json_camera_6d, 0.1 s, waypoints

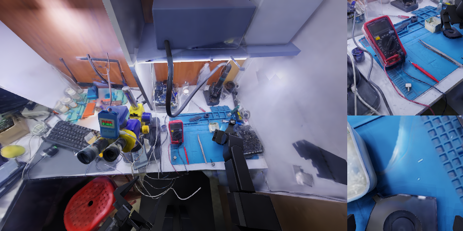R 286 126 651, 16 5 99, 94 30 -17, 76. L -89 251 377, 53 -52 68, 83 48 -28, 100. Base. Camera 654, 0 -51 -86
{"right": {"position": [0.286, 0.126, 0.651], "rotation": [0.301, -0.954, 0.003, 0.941, 0.296, -0.167], "gripper": 0.076}, "left": {"position": [-0.089, 0.251, 0.377], "rotation": [0.175, -0.713, -0.680, 0.832, 0.476, -0.285], "gripper": 0.100}, "base": [0.000, 0.000, 0.000]}

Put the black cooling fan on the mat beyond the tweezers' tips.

{"right": {"position": [0.286, 0.128, 0.654], "rotation": [0.294, -0.956, 0.009, 0.945, 0.289, -0.156], "gripper": 0.077}, "left": {"position": [-0.089, 0.250, 0.377], "rotation": [0.174, -0.709, -0.683, 0.832, 0.477, -0.284], "gripper": 0.099}, "base": [0.000, 0.000, 0.001]}
